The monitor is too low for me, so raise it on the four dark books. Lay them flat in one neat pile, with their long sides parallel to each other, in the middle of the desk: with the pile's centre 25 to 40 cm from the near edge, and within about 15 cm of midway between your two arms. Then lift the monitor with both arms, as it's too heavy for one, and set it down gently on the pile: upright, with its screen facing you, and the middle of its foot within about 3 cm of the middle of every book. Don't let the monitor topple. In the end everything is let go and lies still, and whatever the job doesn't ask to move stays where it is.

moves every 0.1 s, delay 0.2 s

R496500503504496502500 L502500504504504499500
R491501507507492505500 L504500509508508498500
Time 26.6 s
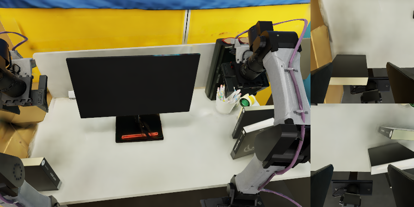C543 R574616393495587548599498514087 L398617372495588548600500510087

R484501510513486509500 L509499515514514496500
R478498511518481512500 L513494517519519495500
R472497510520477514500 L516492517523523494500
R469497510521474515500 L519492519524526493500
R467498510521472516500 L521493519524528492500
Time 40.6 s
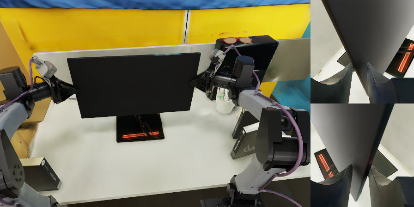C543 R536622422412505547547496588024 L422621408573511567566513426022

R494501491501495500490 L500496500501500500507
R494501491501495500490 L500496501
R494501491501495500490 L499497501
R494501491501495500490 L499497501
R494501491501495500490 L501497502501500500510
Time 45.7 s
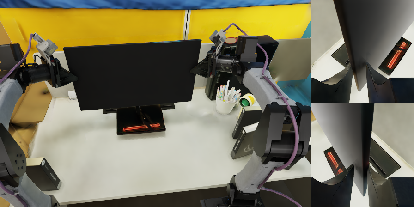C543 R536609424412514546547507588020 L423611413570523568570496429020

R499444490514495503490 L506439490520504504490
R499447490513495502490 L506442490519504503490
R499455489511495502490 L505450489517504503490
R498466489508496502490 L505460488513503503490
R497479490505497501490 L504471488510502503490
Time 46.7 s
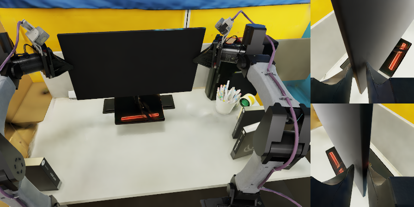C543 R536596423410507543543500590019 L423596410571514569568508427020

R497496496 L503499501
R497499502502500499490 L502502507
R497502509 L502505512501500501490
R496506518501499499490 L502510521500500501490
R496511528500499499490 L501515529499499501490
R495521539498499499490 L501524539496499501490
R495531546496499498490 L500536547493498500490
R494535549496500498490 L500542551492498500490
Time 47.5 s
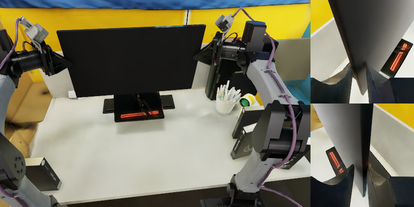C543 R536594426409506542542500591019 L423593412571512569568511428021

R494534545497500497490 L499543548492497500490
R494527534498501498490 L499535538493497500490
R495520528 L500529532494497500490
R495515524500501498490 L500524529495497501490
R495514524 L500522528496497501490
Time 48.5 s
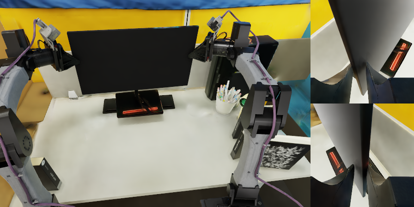C543 R535604445408508539539504592019 L422603429571516569569507428020

R496517516 L501526521495497500490
R496516515 L500525520495497500490
R496515513499502498490 L500525519495497500490
R496515511499502498490 L501524517495498500490
R496514510499502498490 L501523516495498500490
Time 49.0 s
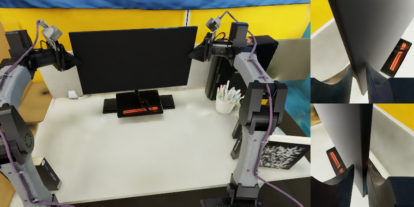C543 R535606448408509538539505592019 L422604432571516569569507428020

R496513509499502498490 L501522516495498500490
R496513509499502498490 L501522515495497500490
R496513509 L500521513495497500490
R496511507 L500517509496497500490
R495507504 L500511505497498500490
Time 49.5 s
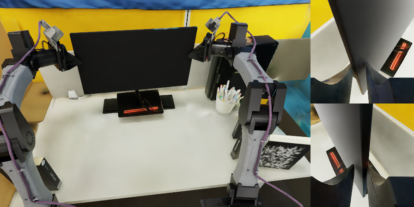C543 R535607450408509539540505592019 L422607434571517569569506428020

R496502501 L501504501
R497499499 L502500498
R498498499 L503499496
R498498499 L504499496
R498501503 L503502500
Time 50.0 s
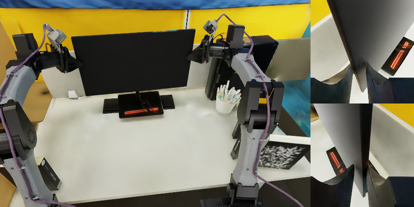C543 R534610451409511540540505591019 L421611437568520570571504430020

R497504507 L502505504
R497510512 L502509510
R497515517 L502514515
R497518517 L502516516
R498517514 L502514513
R499512508 L503510507
R499508503 L504506502502503500490
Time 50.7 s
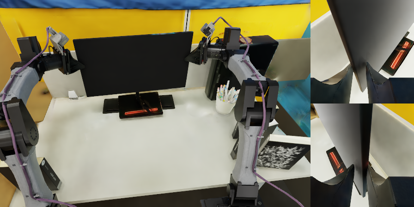C543 R533616456409511539540506591019 L421616441568521571572503430020

R500508500 L505505499502503500490
R500513499 L505510498501503499490
R500518498 L505515496499503499490
R500523496496500500490 L505520494497503499490
R500524496496500500490 L505521494496503499490
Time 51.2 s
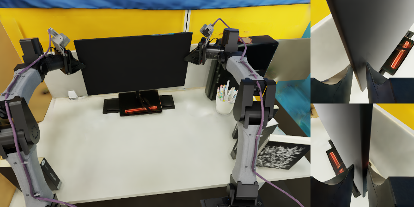C543 R533616459409509540540502591019 L420617444567518572572506431020

R500523496496500500490 L505519494497503499490
R499523496496500500490 L504521493496503499490
R499524495496500499490 L503523493495502499490
R498523495496500499490 L503523493495502499490
R498523495496500499490 L503523493495502499490
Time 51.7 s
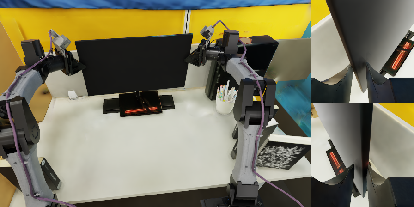C543 R534618459409509540540502591019 L421618445568517571571508430020

R498522495496499499490 L502523493494501499490
R497522495496499499490 L502523493494501499490
R497522495496499499490 L502523492493501499490
R497522495496499499490 L502523492493501499490
R497522495496499499490 L502523493494501499490
R497522495496499499490 L502523493494501499490
R497522495496499499490 L502523493493501499490
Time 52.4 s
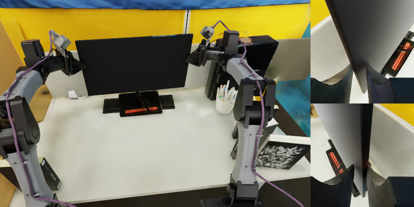C543 R534618459409509540541502591019 L421618445569516571571509430020

R497522495496499499490 L502523493493501499490
R497522495496499499490 L502522493493501499490
R497522498496499499490 L502523496493501499490
R497523500496500499490 L501523499493501499490
R496524505496500499490 L501524504493501499490
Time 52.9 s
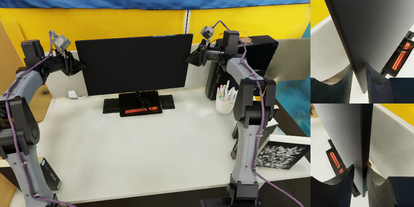C543 R534618459409509540540502591019 L421618444569516571571509430020

R496525509496500499490 L501525508493501499490
R496525511496500499490 L500524510493501499490
R496525513496500499490 L500525513494501499490
R496525511496500499527 L500525512494501499528
R496525509497500498527 L500525510494501499528
R499527504495500499540 L497527507493500498540
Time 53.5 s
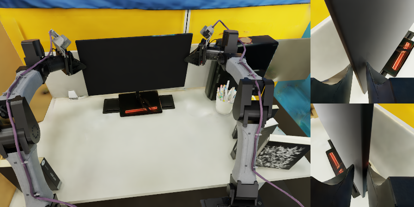C543 R534618461408508539540502592021 L421618445569516571570510429022

R507546501488501499526 L487542504487498497526
R515551498486502500534 L481546499485496496533
R523551498486504500521 L474547496485493497520
R536555496484509500510 L463548489485488497509
R545563496481512500500 L456551484484484496500
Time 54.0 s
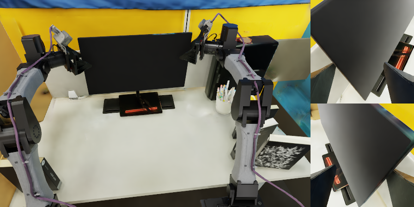C543 R530609460407504537536490593082 L425611444574511567565517426082

R553558489481516501500 L449549478484479495500
R556553485482519501500 L447545474485476495500
R556553484480524503500 L449545472482471493500
R555556486477528504500 L450547471480466490500
R554566491471534506500 L452555471475460486500
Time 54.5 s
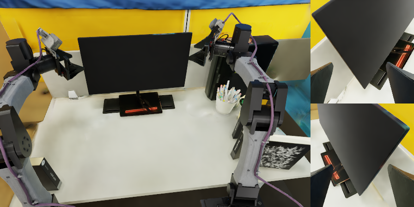C543 R540604451410502543543484589087 L419606432568507573570524433086

R554574497467539508500 L452562472472456482500
R555580501465543509500 L451568473470452480500
R558584502464546510500 L452572472468451478500
R561587501463548510500 L452575470468450478470
R562590499462549510500 L453574469469450478470
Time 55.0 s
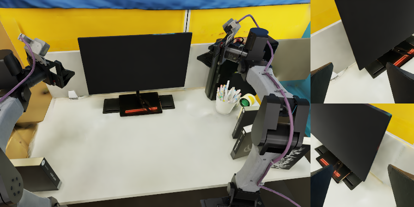C543 R550600441426501567567493574087 L413602413540506591590513460086

R563592497463550510469 L453574466470449479482
R563594495463550510469 L452575464471448479500
R562596492463550510482 L452575461472447480500
R560597489464549510500 L452575459472447481500
R561598486464549509500 L452574457472446483500
